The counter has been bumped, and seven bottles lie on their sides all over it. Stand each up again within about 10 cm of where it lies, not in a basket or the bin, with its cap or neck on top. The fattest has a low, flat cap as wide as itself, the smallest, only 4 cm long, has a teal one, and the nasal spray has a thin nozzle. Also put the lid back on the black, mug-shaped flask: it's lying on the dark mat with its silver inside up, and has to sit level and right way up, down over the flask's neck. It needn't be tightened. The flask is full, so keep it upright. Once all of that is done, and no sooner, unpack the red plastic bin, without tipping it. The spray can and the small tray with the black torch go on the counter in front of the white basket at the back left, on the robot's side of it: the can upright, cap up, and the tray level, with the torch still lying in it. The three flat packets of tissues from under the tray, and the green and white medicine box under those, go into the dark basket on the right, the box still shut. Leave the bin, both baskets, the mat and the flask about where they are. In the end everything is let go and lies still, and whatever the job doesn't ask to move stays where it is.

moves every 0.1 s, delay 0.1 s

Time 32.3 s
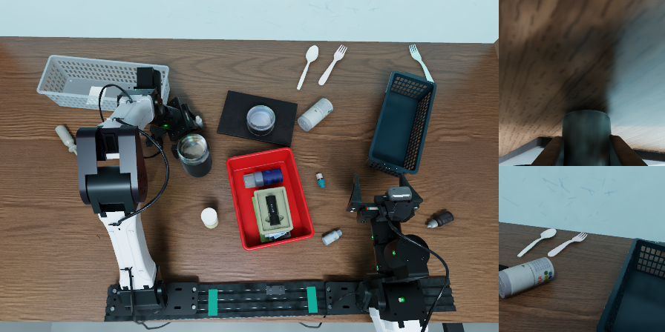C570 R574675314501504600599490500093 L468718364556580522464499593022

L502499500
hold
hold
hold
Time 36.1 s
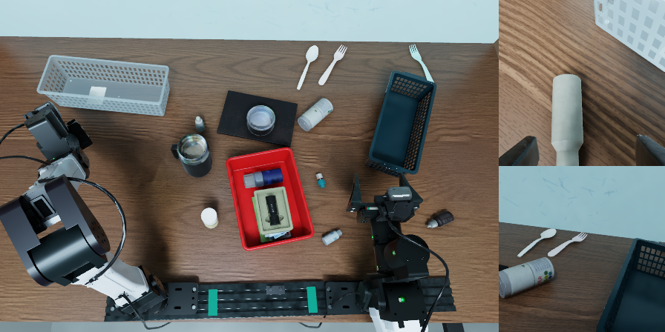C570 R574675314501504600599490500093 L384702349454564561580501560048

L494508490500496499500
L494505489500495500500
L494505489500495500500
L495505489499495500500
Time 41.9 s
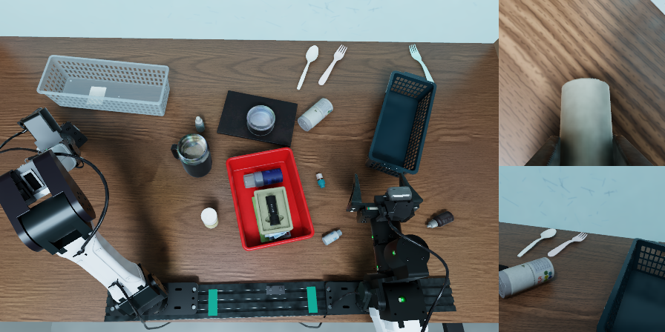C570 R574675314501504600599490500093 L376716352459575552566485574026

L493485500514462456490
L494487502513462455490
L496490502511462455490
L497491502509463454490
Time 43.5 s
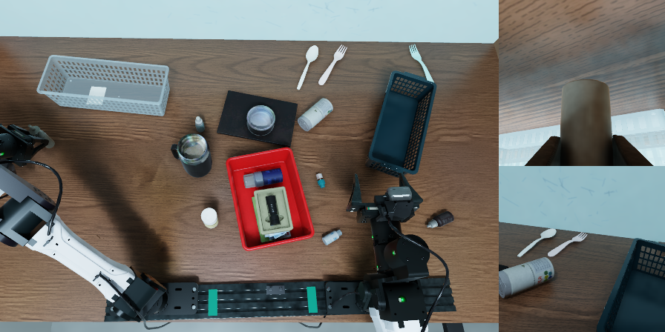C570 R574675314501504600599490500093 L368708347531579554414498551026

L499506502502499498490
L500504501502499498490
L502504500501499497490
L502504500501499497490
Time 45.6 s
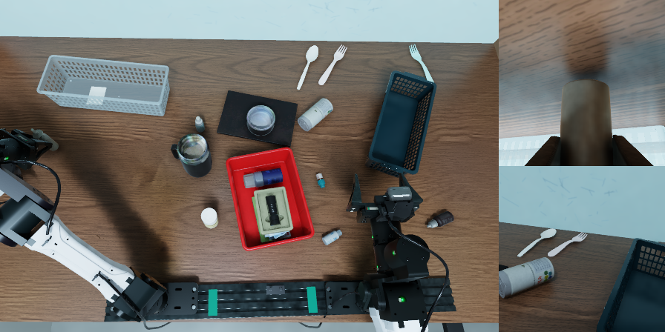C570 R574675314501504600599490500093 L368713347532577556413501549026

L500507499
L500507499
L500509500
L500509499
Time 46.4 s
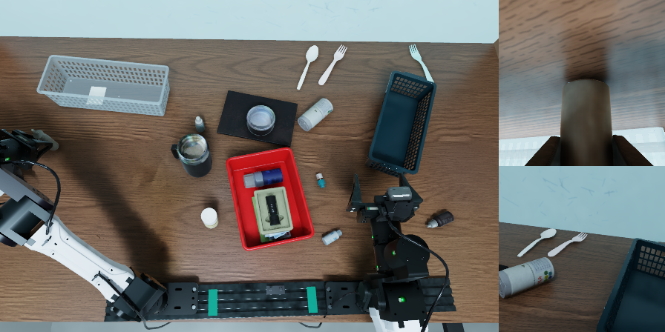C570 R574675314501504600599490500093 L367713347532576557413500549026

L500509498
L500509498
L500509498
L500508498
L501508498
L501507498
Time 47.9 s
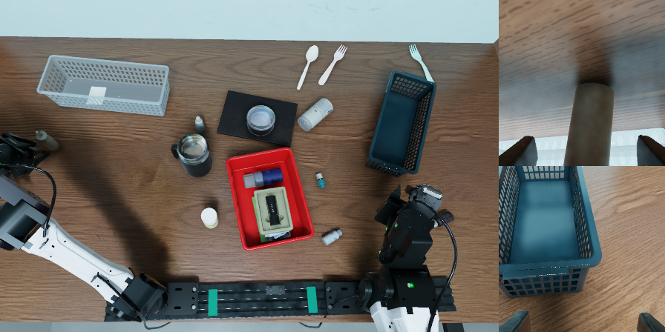C570 R598688307550542575584497446051 L365710341532578554415499553050

R555521472486547508500 L494445475513527548500
R548520475488542507500 L500448471510531552500
R537517483492530504500 L515449474507534553500
R529514490495522502500 L525449479504536554500
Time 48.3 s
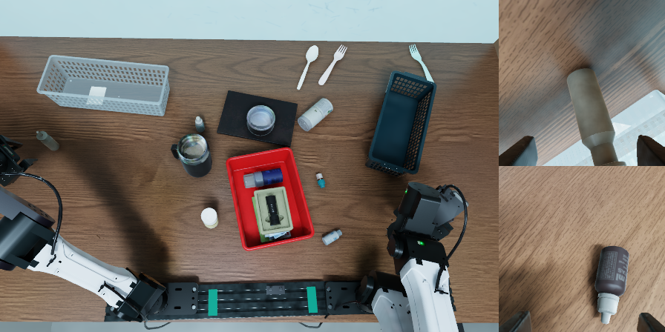C570 R615698298571562534551488415051 L364702334511581558439460568050

R516513496497510500500 L538449482500536552500
R507513499498503499500 L548450485497537551500
R503509498 L559450489496538550500
R501511493495500500500 L564450490495539549500
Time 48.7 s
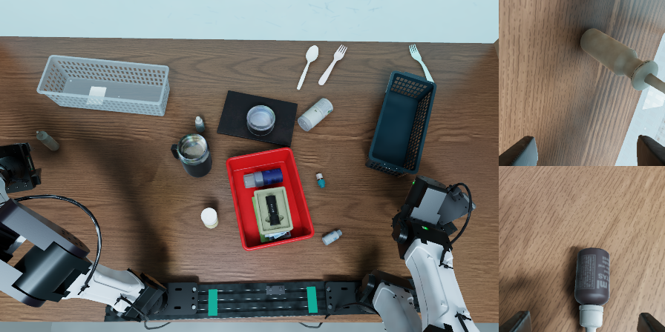C570 R619702299573563526542489410051 L377692327492582557490442581050

R501510492494500500500 L569451490495539548500
R501509494495500500500 L569452490496539547500
R501509494495500500500 L566454488499539547500
R501509494495501500500 L563456487502538546500
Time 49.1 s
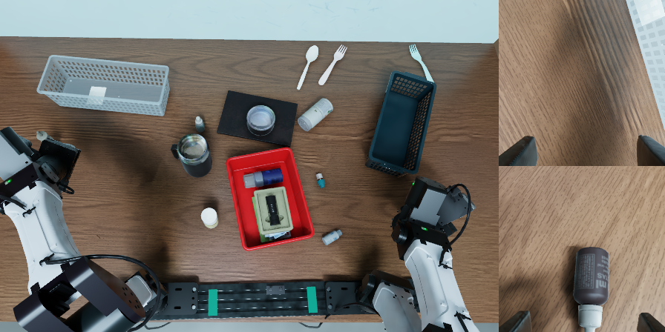C570 R620702298573563526542488410051 L402681325482578559548454575050

R501507495496501500500 L559459486505537545500
R501504496 L557460486507536543500
R501501497 L549464488508531538500
L543468489509527533500
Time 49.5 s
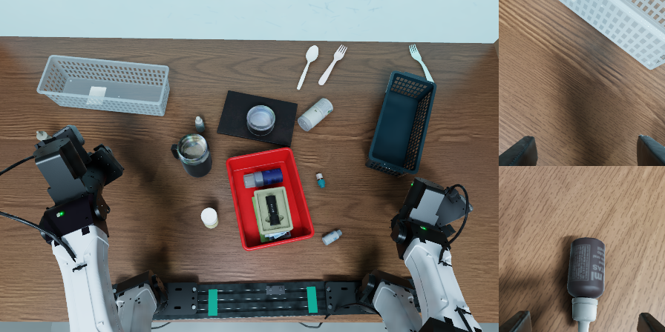C570 R619704297573565523542486410051 L424671322479567571587480545050

L532474490508521525500
L525478491507516519500
L517484495506510511500
L512490497504507504500
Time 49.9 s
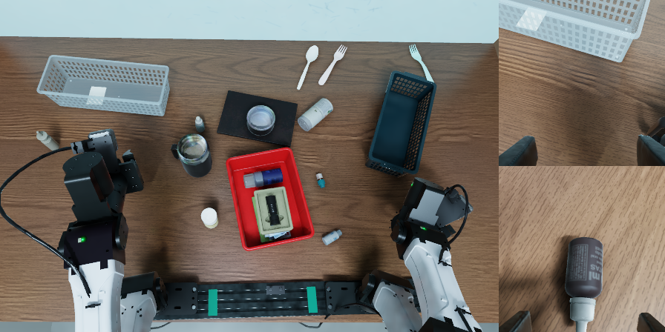C570 R620704297573564523541485410051 L435666320482558579597499523050

L507490497504504502500
L505490497504503502500
L505490497504503502500
L505489497504503502500
L505489497504503502500
L505489497504503502500
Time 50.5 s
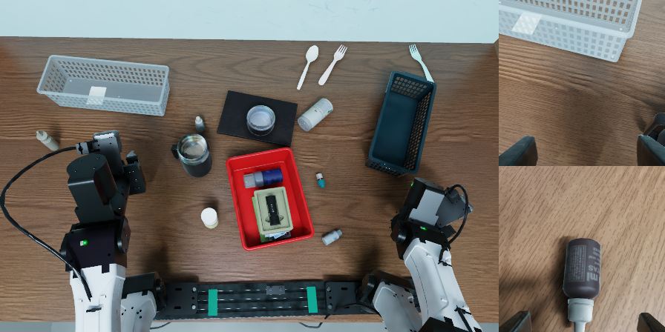C570 R620704297573564523541485410051 L436666320483557580598501521050

L504491498504502501500
L503493498503501501500
L502496499
hold
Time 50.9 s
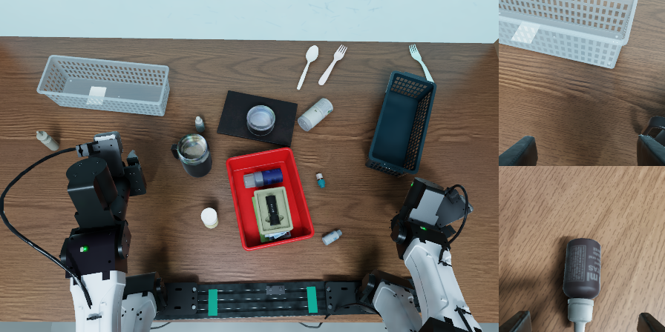C570 R620704297573564523541485410051 L437663319483554582598502519050

hold
hold
R508515503499499501500
R517529506497499502500
R519538503494499503500
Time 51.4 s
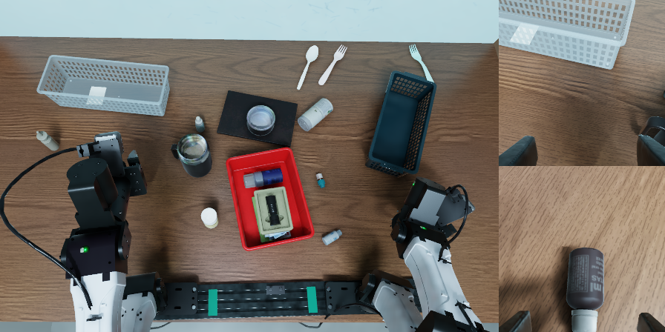C570 R622705298575562523539487409051 L438663319484554582598502519050

R515537502494497504500
R511528503496496503500
R508522503497496503500
R504515503499496502500
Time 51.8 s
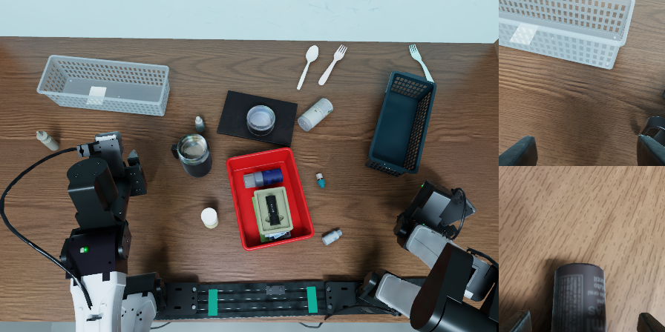C570 R629715299575563519537484408051 L438663319484554582598502518050

R503509504500497502500
R501505503
R500503504
R500501505
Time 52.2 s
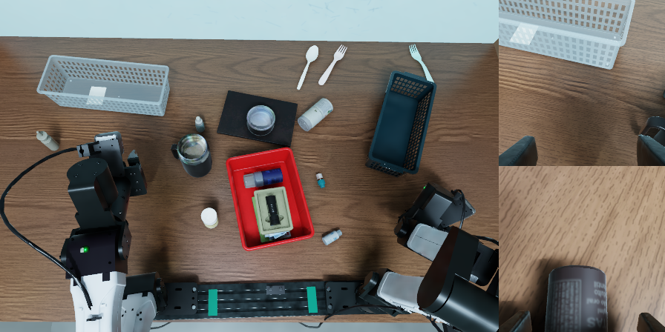C570 R630718299575564519537484409051 L438663319484554582598502518050

R500501505
R500500505
R499500505
R499500504
R500500504
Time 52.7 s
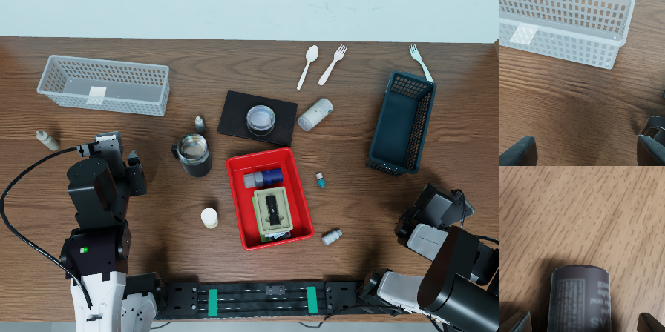C570 R630719299574565520538484409051 L438663319484554582598502518050

R501499503
hold
R501498501
R501498501
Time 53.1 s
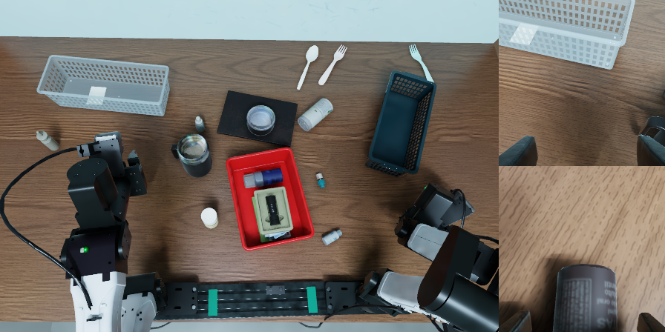C570 R630719300573565521540485409051 L438663319484554582598502518050

R501498501
R501498501
R501498501
R501498501
R501498501
R501498501
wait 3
R500499500500501499470
R500500500500501499470
R500500500500501499486
R500500499500501499494
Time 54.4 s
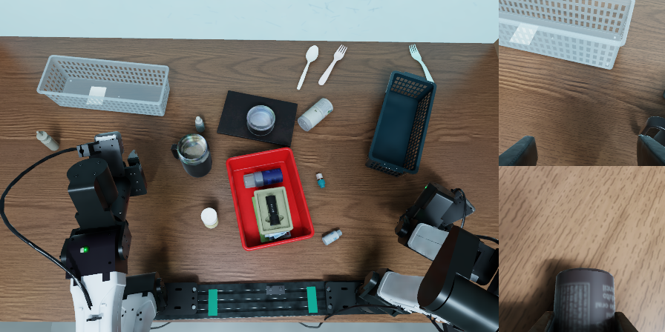C570 R630719300573565521540485409027 L438663319484554582598502518050

R501500499500501499494
R501500499500501500494
R502483505507503502504
R504466512513505505500
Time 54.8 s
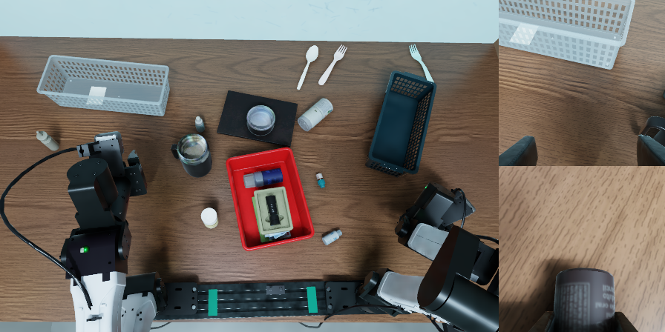C570 R630718299573565520539484409027 L438663319484554582598502518050

R503467516522510513500
R503478518529515520500
R497495512531520531500
R492501510533524538500
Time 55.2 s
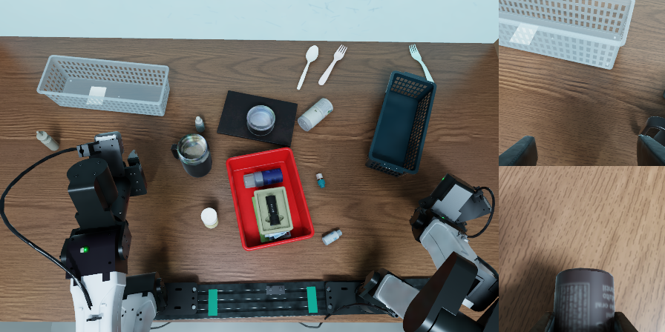C570 R632711301567571521527502404027 L438663319484554582598502518050

R491501511533528541500
R489502513532530542500
R488501513529530543500
R487500512528529544500
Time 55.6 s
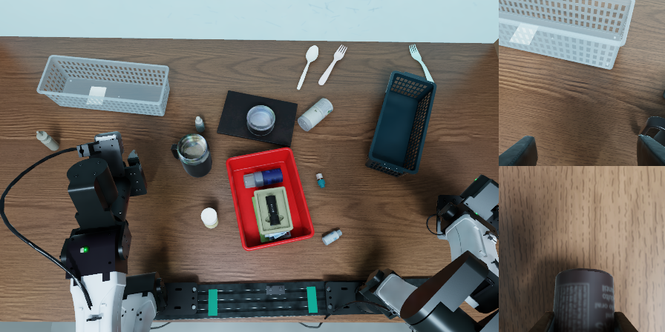C570 R631711300542588523489531405027 L438663319484554582598502518050

R489495513528530543500
R490492514528530543500
R490492513527530543500
R489491513526530543500
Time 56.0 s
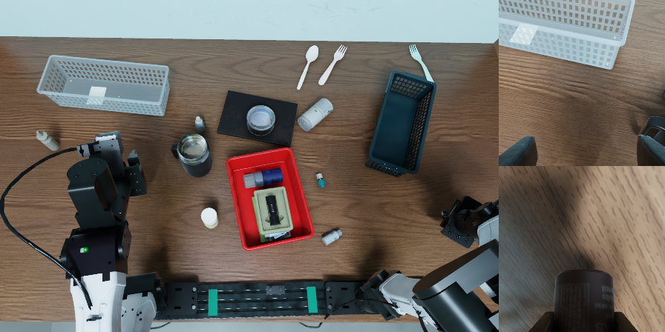C570 R631711299514593533443535426027 L438663319484554582598502518050

R490491511525529541500
R491491510524528540500
R493492509520524534500
R495493508517520529500
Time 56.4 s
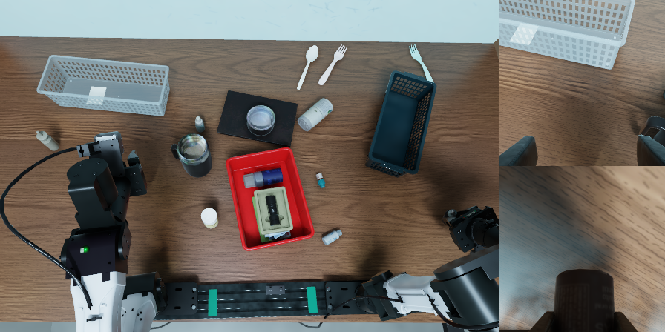C570 R630710299493587549412519456027 L438663319484554582598502518050

R496496507513514522500
R497500505511511517500
R492510503508506513500
R487518501506504511500
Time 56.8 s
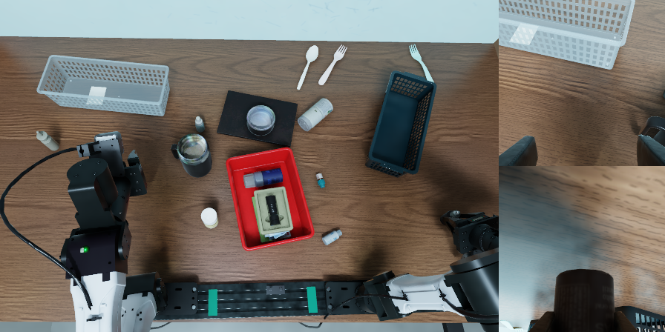C570 R631711299486580558404504471027 L438663319484554582598502518050

R487516501505501507500
R486512500504499505500
R489505501504498504500
R490504502504499504500
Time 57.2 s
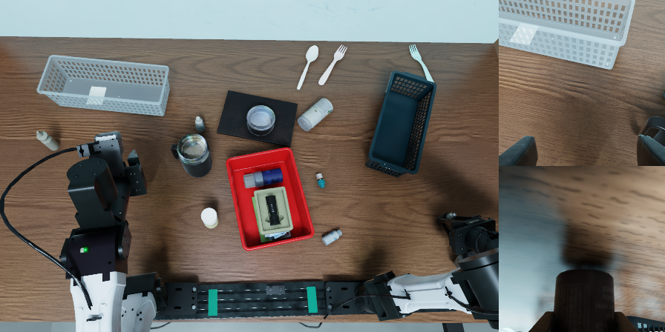C570 R630715299485580559404502473027 L438663319484554582598502518050

R489504501504499504500
R489503501504499504500
R488503501504499505500
R489503501504499504500
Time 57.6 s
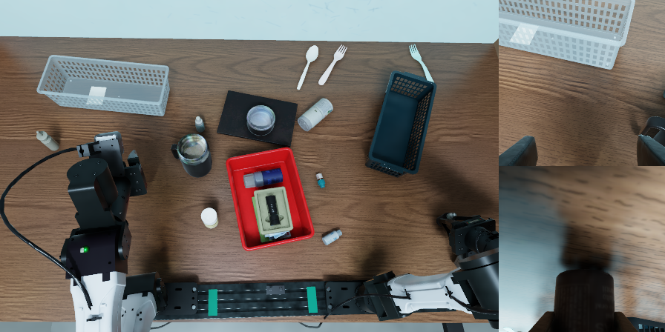C570 R630715299485579559404502473027 L438663319484554582598502518050

R491502502504499504500
R494501502503499502500
R497500501
hold
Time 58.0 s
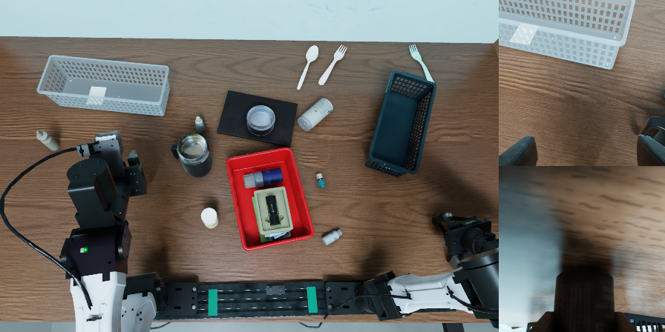C570 R628716299482577561404499472027 L438663319484554582598502518050

hold
hold
hold
R500500500500500500526
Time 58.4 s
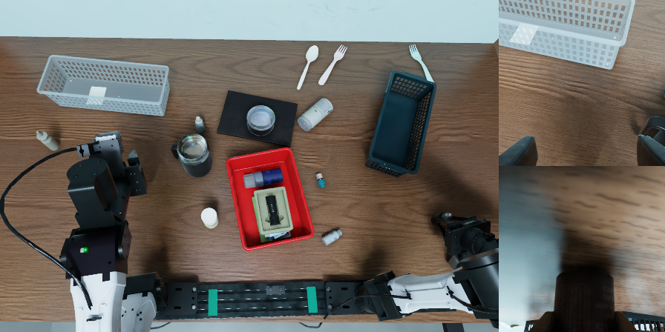C570 R628716299481577562404499472027 L438663319484554582598502518050

R500500500500500500526
R500500500499500500515
hold
hold
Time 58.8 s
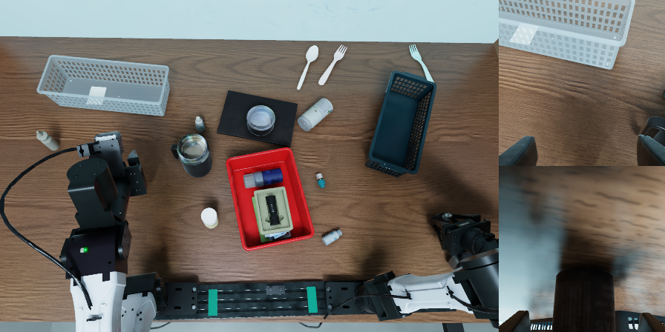C570 R628716299481576562404499472052 L438663319484554582598502518050

hold
R507482495500498496500
R513463490501496492500
R520454486501494485500
R524452486501491479500
R515461491499483472500
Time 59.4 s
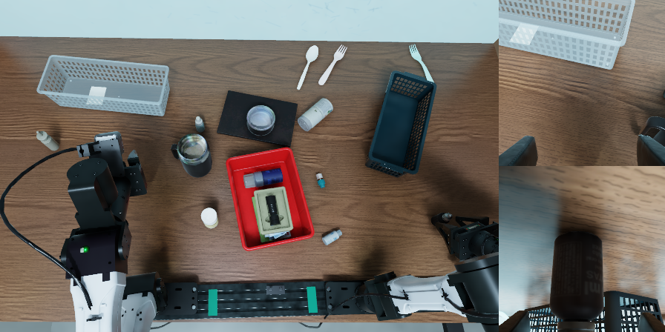C570 R628708296481577561405500469053 L438663319484554582598502518050

R509468496498475466500
R499472497496468461500
R490475498495463459500
R484478502493461457500
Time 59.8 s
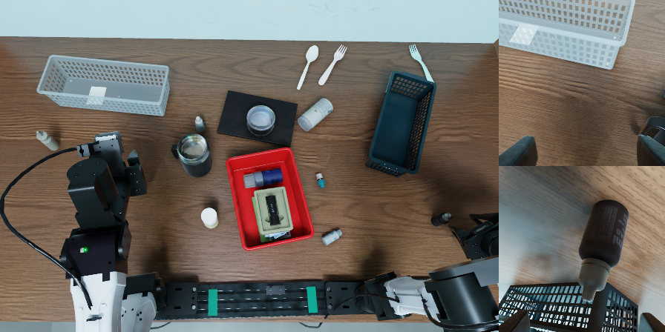C570 R630698294492581558418528450053 L438663319484554582598502518050

R480483504492460458500
R472489507492459460500
R468494509492459461500
R459501511493458464500
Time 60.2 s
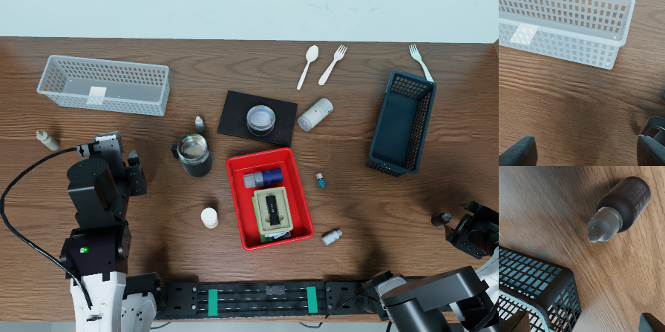C570 R620693297502584554462551422053 L438663319484554582598502518050

R456504512493458465500
R454507512496458466500
R454508512499459467500
R455508512502459468500
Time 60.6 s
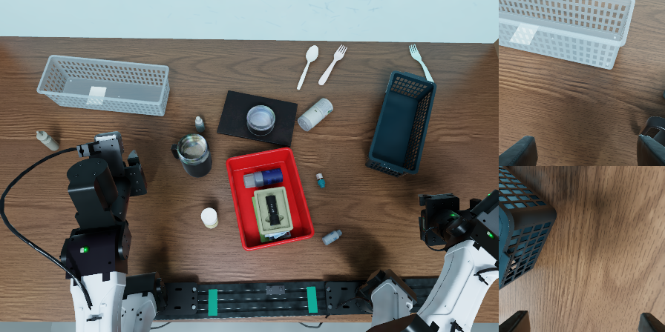C570 R603695302504584554521553417053 L438663319484554582598502518050

R455507513504459469500
R458505513506459469500
R459504514508459469500
R460504514509460468500
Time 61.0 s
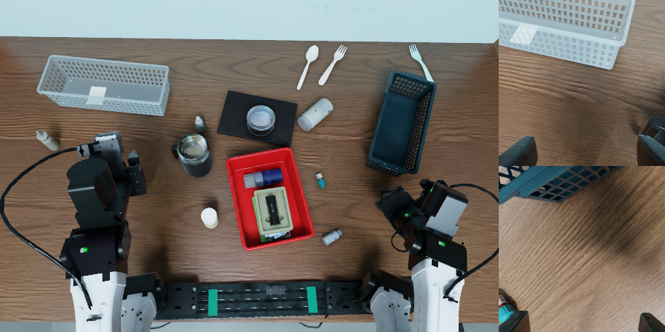C570 R585698308500578562570545445053 L438663319484554582598502518050

R460504514510460467500
R461507511510462467500
R462510508510463467500
R466510505509469471500
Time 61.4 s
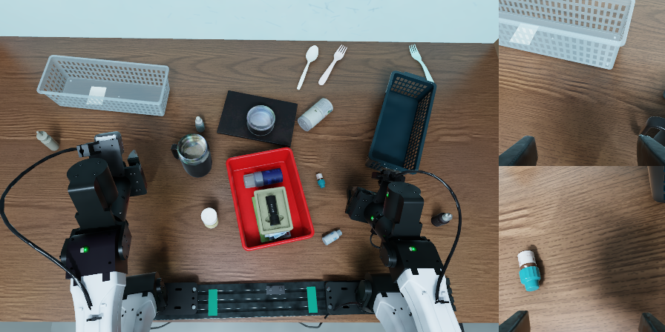C570 R569699313489570570597524491053 L438663319484554582598502518050

R471508504509474475500
R479509503508481482500
R483509502507486486500
R491510503504494493500
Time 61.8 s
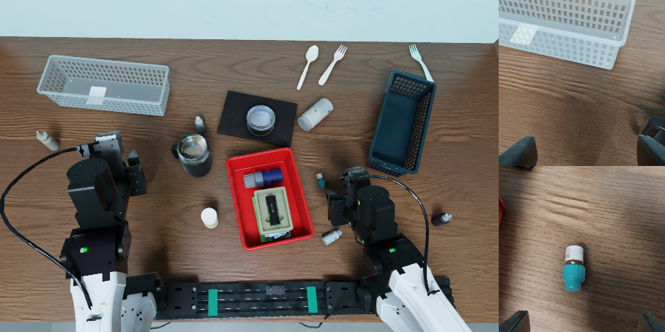C570 R558702314482566573598503522053 L438663319484554582598502518050

R497509504502499499500
R502505503
R502503501
R501498502
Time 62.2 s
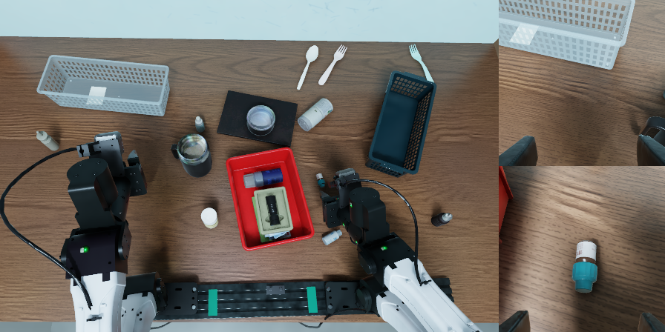C570 R556706315481566572597500526053 L438663319484554582598502518050

R501498502
R502498501
R502498501
R501498501
R501498501
R501498501
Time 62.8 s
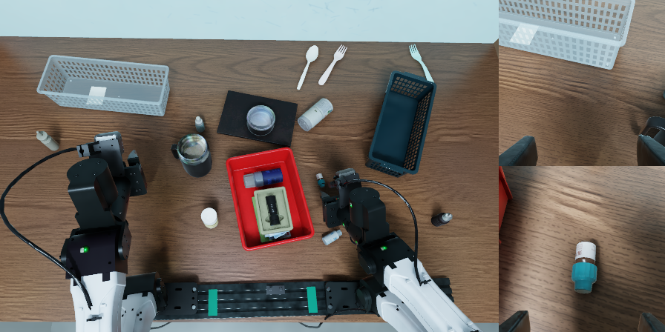C570 R556706315481566573597500526053 L438663319484554582598502518050

R501498501
hold
hold
hold
R498513510500504501489
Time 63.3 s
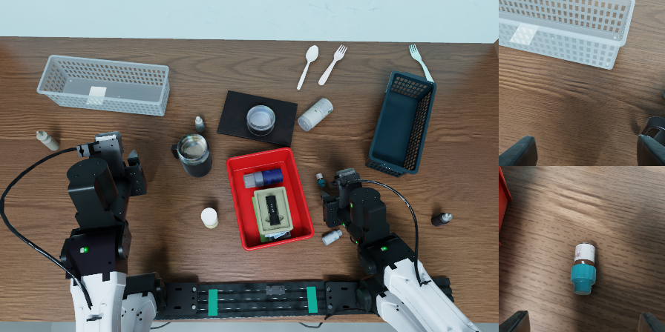C570 R556706315481566573597500526053 L438663319484554582598502518050

R497526519499508502489
R497540517494507500494
R498545510492505499500
R496529510496501499500
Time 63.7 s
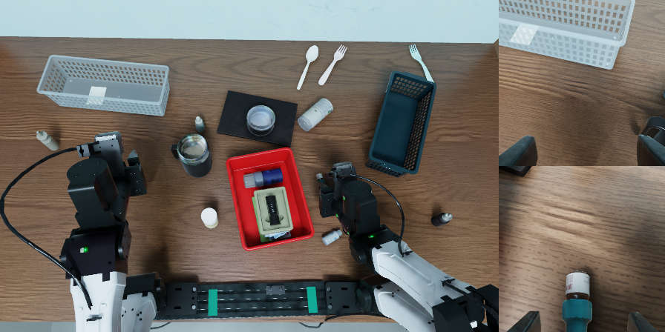C570 R555712322483563576598502519042 L438663319484554582598502518050

R496523509497498498500
R496515506498498498500
R495511504499498497500
R495505503500498498500
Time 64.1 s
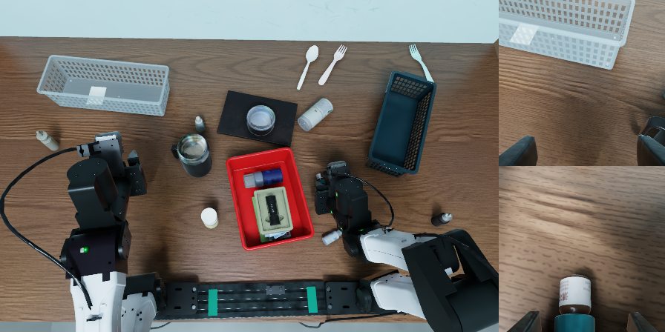C570 R554719325484565575598502519042 L438663319484554582598502518050

R497503503
R497502502
R497502502499498498500
R497502502499498498500
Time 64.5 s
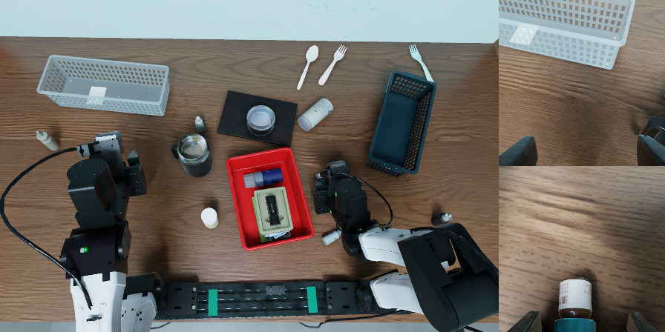C570 R554719325484564575598502519042 L438663319484554582598502518050

R497501502
R497501502
R497499502
R497499502
R498499501
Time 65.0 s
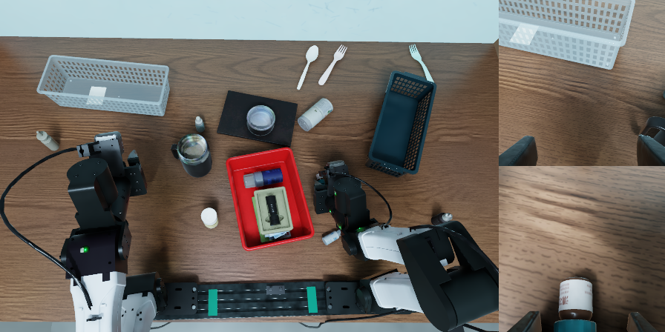C570 R554720325484565574598501520042 L438663319484554582598502518050

hold
hold
hold
R500500500500500500470
R500500500500500500470
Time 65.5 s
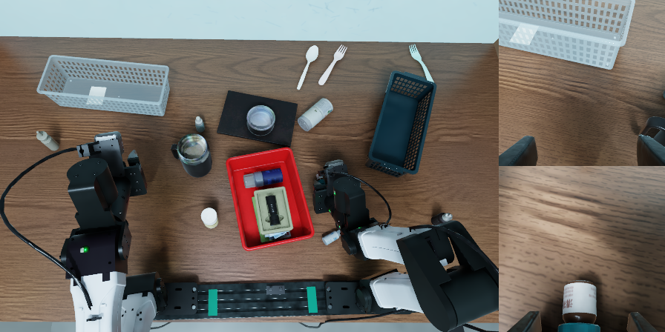C570 R553720326484565574598501520034 L438663319484554582598502518050

R500500500500500500486
R500500501500500500493
R500500500500500500493
R500500500500500500493
